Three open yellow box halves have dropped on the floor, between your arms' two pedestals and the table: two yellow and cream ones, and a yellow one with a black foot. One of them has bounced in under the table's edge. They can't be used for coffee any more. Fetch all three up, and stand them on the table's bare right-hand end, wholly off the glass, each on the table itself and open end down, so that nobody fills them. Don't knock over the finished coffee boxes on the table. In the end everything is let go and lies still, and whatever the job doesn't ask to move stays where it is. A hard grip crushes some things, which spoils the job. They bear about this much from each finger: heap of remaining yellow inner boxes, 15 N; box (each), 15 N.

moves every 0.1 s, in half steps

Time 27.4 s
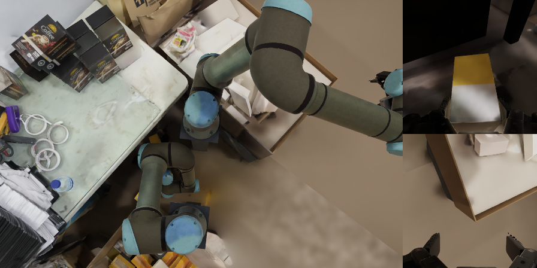C580 R660745335492593536459464584088 L434946312473571565593500538062

L500500500500500500494
hold
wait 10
L502488500
L502474498
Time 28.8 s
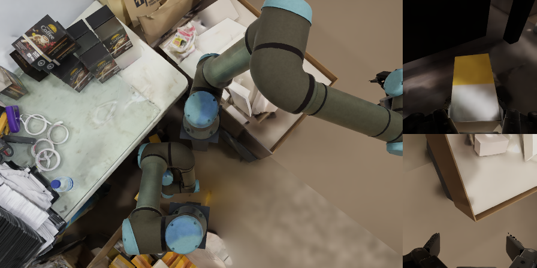C580 R660745335492593536459464584088 L435945312473571565593500538059

L502464498
L502466500
L502480500
L500490502
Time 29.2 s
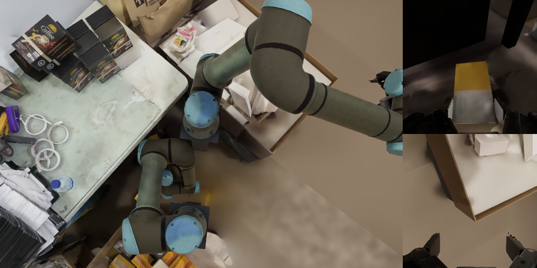C580 R660745335492593536459464584088 L435940311473571565593500538059

hold
hold
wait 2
L498506502500500500515
L498514502500500500515
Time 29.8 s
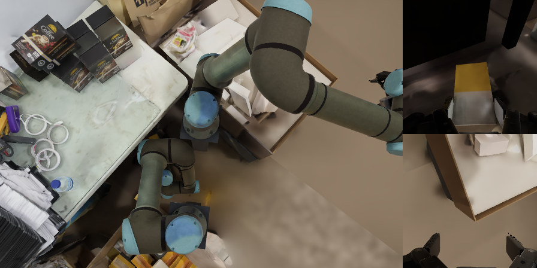C580 R660745335492593536459464584088 L435940312473571565593500538065

L498526502500500500515
L500532500
L500528500
L500522500
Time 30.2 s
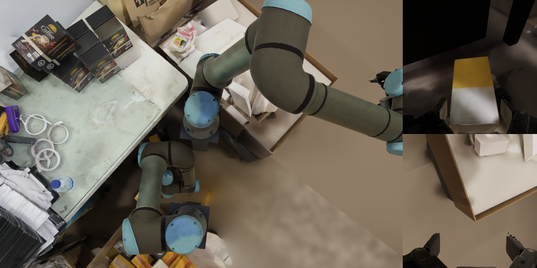C580 R660745335492593536459464584088 L435945312473571565593500538074

L500512498500500500485
L500508498500500500485
L501502496500500500485
L502502498
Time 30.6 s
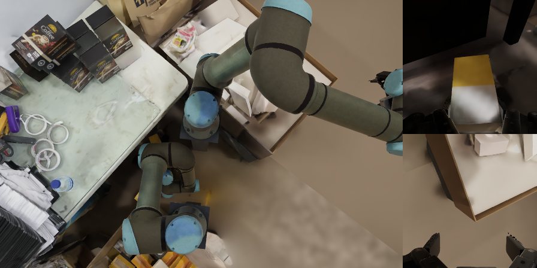C580 R660745335492593536459464584088 L435946313473570566593500538058

hold
L499502496
hold
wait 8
L500500500500500500513
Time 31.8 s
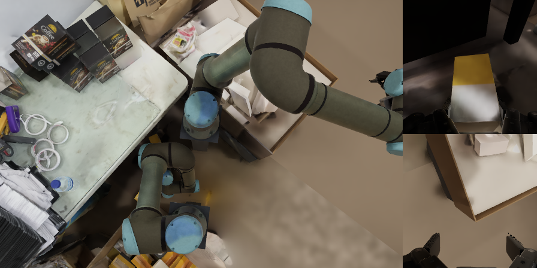C580 R660745335492593536459464584088 L435946312473571565593500538058

L500498500500500500513
L500500500500500500513
hold
L501500504500500500486
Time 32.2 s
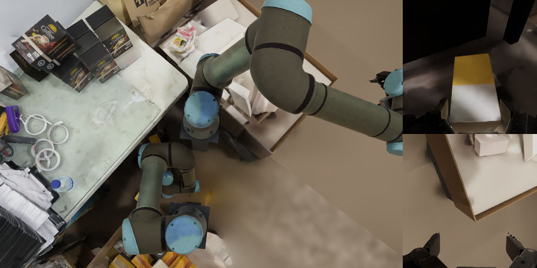C580 R660745335492593536459464584088 L435946312473571565593500538071

L500500500500500500486
L500500500500500500486
hold
hold
